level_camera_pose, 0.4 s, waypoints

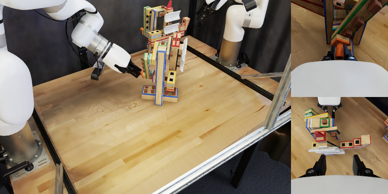R 209 343 891, -50 86 8, 16 1 99, 48. L -34 591 881, 80 58 -14, -15 -4 -99, 18. Camera 700, 0 64 77, 100 0 0
R552586473450586508516501599048 L491648470580558486485496401018

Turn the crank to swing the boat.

R552586473450586508517501599049 L491640467579558481485487402013
